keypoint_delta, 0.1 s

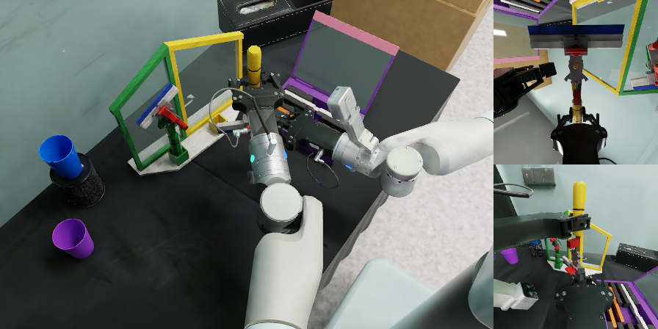R 57 665 507, -83 11 54, 54 -5 84, 0. L 13 553 520, -14 -9 99, -99 0 -14, 22. Camera 840, 0 86 52, 100 0 0

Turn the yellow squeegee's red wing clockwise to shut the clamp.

R489516480512480521515481519 L500500500521500503478500497
